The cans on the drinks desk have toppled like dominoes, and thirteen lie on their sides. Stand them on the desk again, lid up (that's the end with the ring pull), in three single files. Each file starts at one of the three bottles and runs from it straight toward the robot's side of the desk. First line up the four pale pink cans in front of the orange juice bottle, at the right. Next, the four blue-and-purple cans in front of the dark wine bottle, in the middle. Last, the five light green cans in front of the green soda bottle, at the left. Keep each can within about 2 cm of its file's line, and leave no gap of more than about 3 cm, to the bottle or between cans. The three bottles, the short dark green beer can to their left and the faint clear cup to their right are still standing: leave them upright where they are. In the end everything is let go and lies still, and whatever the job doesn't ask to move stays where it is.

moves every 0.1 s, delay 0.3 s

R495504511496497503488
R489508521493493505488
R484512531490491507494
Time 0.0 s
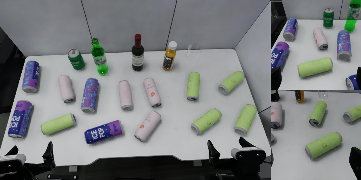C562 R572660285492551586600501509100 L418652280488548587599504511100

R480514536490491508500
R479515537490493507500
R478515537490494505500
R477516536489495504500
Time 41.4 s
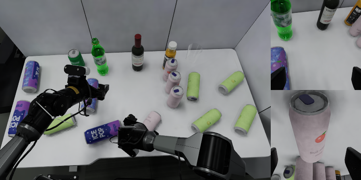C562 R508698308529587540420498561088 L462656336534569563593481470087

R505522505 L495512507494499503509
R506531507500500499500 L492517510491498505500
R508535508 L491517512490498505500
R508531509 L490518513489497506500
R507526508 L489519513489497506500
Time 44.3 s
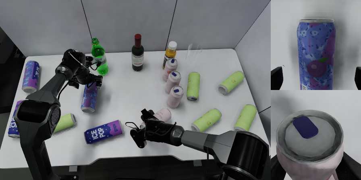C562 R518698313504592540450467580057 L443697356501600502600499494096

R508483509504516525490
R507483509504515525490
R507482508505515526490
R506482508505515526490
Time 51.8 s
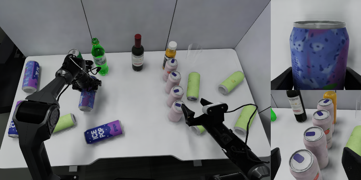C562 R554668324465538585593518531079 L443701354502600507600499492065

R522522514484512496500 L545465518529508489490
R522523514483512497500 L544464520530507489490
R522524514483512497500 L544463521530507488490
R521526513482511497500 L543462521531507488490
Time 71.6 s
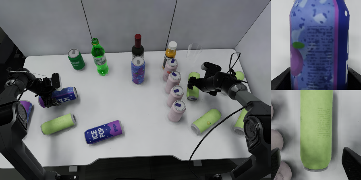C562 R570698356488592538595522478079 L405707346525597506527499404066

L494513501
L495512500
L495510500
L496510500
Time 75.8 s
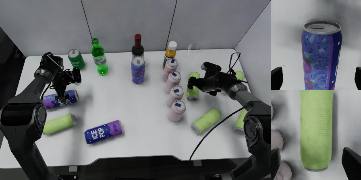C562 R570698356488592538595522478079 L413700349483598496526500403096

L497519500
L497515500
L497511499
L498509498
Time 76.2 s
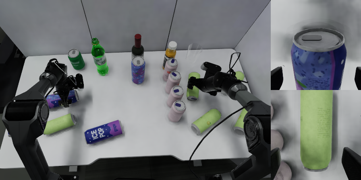C562 R570698356488592538595522478079 L413710348483598495525499403096

L498506498499499500460
L498504499499499500460
L498502499499499500468
L498500499500499500485
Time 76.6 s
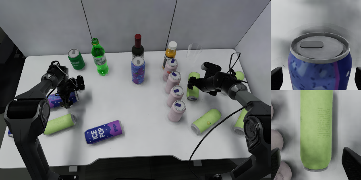C562 R570698356488592538595522478079 L413713348483598495525499403089

L498500500500499500485
L498500500500499500484
L498499499
L498499500
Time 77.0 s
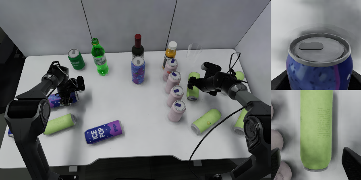C562 R570698356488592538595522478079 L413714348483598495525499403066

L498493500
L498487500
L498476501
L498466500501499501490
L503457503507498500490
L508451506513497499490
L520453508519495497490
L531460507522494494490
L541466508523495492490
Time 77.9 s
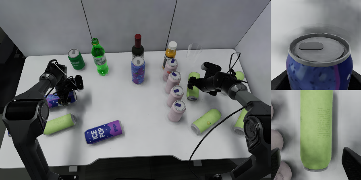C562 R570698356488592538595522478079 L413707347483598496527501404066

L545467510524495490490
L546467512524495488490
L546466512524495487490
L546466512523496486490
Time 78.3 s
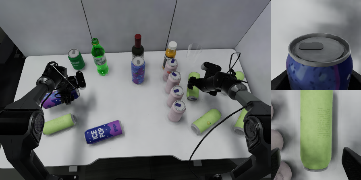C562 R570698356488592538595522478079 L422700347487598513534516407066

L547466512523496485490
L547465512523496484490
L547464513524495483490
L548462513524495481490
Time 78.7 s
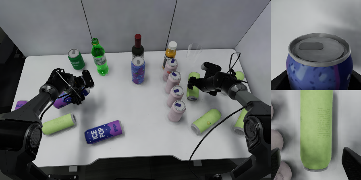C562 R570698356488592538595522478079 L435695348497595531542529414066

L548460513523496480490
L549459513523496479490
L549458513523496478490
L549458512522497477490
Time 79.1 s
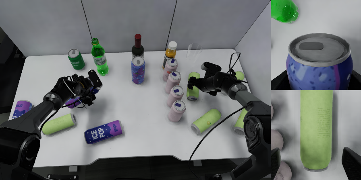C562 R570698356488592538595522478079 L448691349509588547552536422066

L549457512522498476490
L549456512521498476490
L550455512521498475490
L550456512520499474490
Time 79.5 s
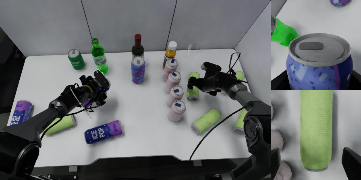C562 R570698356488592538595522478079 L462687350522577560562536430066

L550458512519499474490
L551462511518501474490
L552464510517502475490
L551464510516501473490
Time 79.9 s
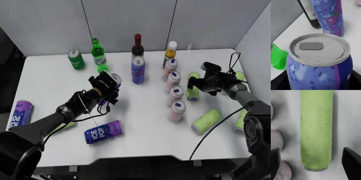C562 R570698356488592538595522478079 L474683352534564569571531437066

L551464510515501472490
L548465511515500471490
L543464513515499472490
L535462513515499475490
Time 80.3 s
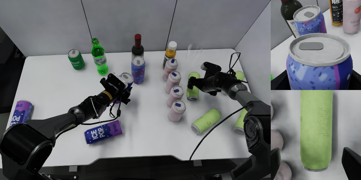C562 R570698356488592538595522478079 L490683353547548574576520438066

L526463516514498477490
L520464517514498478490
L516465517513498480490
L513463513512498483490
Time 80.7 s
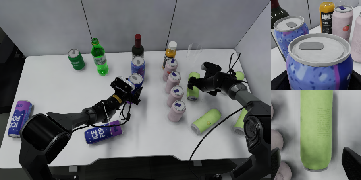C562 R570698356488592538595522478079 L500686354554536576579508440066

L510462511512499487490
L509462510512500489490
L509464511512500490490
L508465511512500491490
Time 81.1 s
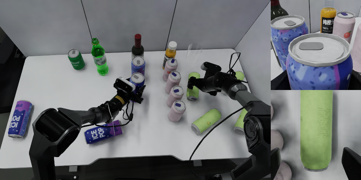C562 R570698356488592538595522478079 L501688357555530578581502442066

L507466512511499491490
L507466510511500492490
L506466509510500492490
L505465508510500492490
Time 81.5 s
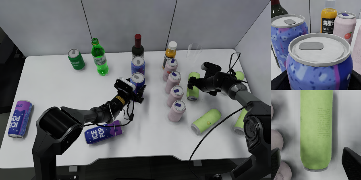C562 R570698356488592538595522478079 L502689358555528578581501442066

L506465507510500493490
L506465507510500493490
L506465507510500493490
L505468507509500493490
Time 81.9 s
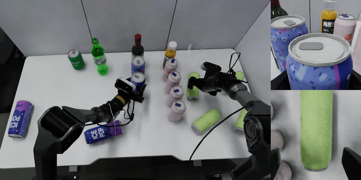C562 R570698356488592538595522478079 L502689358556527579581501442066

L503473505507500494490
L502480503505500496490
L501488501502500498490
L500495500
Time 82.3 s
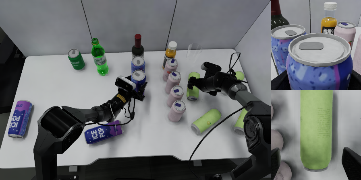C562 R570698356488592538595522478079 L504684360557520580582501442066

hold
hold
L500502499
hold
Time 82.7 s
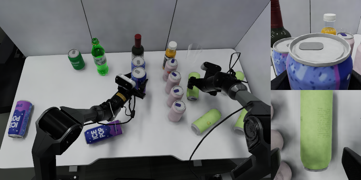C562 R570698356488592538595522478079 L504681361557517581582501442066

hold
hold
L499502500
hold
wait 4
